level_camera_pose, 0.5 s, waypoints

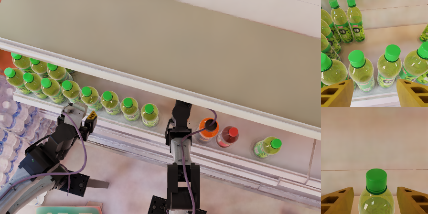R 115 1290 402, 28 1 96, 96 -1 -28, 50. L -245 1245 261, 33 50 80, 92 -1 -38, 50. Camera 1495, 0 98 22, 100 0 0
R529823351528501596596499472050 L439811315533550580592499462050

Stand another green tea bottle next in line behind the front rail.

R532824360528501596596499472050 L439811315533550580593500462050
